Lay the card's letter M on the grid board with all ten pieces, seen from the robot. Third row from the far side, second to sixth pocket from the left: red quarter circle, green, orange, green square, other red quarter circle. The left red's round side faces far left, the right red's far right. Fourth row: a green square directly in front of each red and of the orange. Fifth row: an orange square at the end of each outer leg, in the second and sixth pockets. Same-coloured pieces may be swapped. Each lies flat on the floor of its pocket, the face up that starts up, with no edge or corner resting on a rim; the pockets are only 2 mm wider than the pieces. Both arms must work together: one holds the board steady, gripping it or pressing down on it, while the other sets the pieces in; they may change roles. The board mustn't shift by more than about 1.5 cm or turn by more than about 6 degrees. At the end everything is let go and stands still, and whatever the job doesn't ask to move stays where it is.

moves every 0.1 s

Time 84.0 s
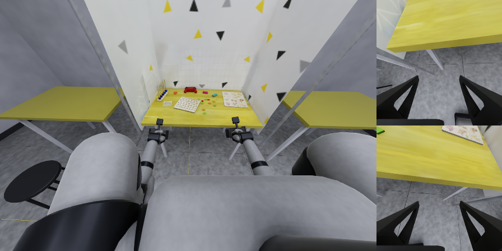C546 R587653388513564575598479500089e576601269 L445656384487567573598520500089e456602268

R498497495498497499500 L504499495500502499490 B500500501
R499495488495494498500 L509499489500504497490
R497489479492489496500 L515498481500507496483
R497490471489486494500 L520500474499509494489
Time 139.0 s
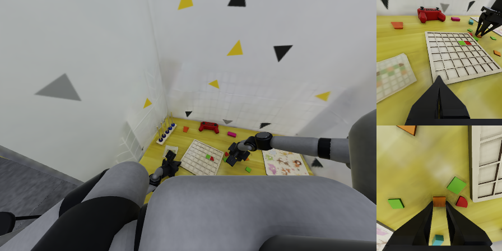C546 R570658327500600500430500572026e612549273 L488655320565549558572485432000e415580235

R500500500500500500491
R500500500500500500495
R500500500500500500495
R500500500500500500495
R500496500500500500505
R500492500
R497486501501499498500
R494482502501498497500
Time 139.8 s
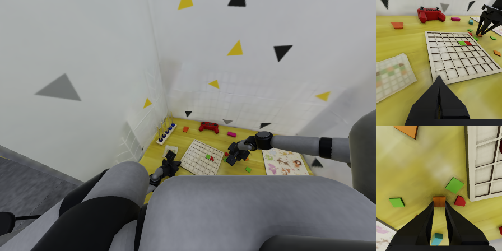C546 R569656328500600500429500571024e612548273 L488655320565549558572485432000e415580235

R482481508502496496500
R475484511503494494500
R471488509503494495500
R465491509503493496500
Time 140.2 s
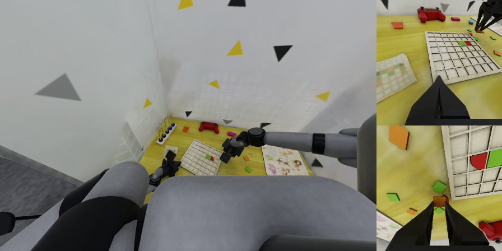C546 R560651331507600504425503566024e610549276 L488655320565549558572485432000e415580235

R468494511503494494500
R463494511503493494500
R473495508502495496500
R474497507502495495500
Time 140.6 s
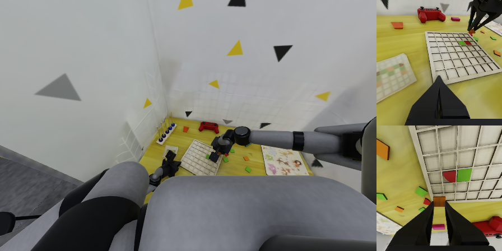C546 R547649334513599508420505560024e604554283 L488655320565549558572485432000e415580235

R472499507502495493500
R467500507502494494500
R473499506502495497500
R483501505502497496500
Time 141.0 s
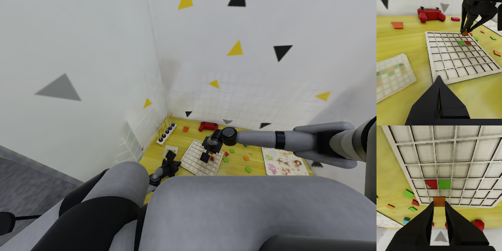C546 R536650336518598512416509554024e597559288 L488655320565549558572485432000e415580235

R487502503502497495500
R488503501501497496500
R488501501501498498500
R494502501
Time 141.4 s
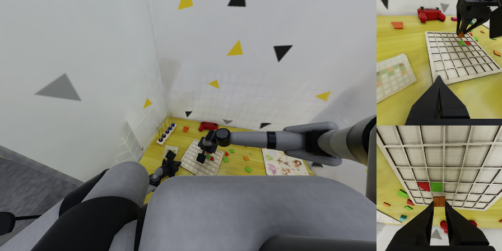C546 R531650337521597514415511552024e594561291 L488655320565549558572485432000e415580235

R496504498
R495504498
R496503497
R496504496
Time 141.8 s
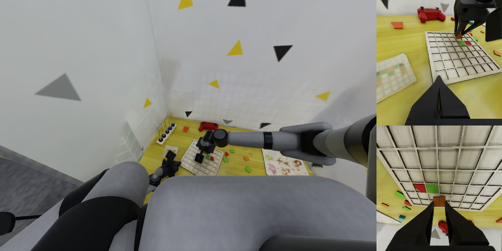C546 R529651338522597515415511552024e592562292 L488655320565549558572485432000e415580235

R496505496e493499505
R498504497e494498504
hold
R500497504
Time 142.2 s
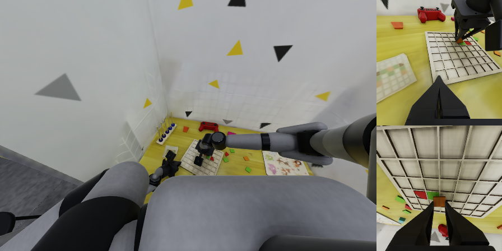C546 R529654335523596514415513551024e590563292 L488655320565549558572485432000e415580235

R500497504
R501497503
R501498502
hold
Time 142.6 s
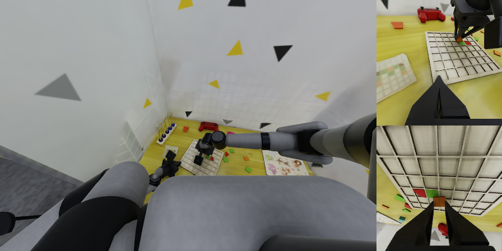C546 R529653336523596514415513551024e590563293 L488655320565549558572485432000e415580235

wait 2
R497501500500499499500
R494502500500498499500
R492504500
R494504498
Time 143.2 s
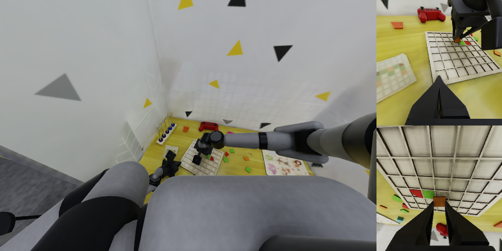C546 R526653337523596515415512551024e589563293 L488655320565549558572485432000e415580235

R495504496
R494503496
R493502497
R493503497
